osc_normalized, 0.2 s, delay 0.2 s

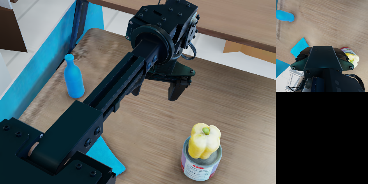R 341 10 142, -2 17 -99, 40 -90 -16, 48. Camera 7 -127 572, 57 29 -77, 45 -89 0

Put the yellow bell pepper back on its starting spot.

[-0.012, -0.223, -0.054, 0.028, -0.021, -0.091, -1.00]
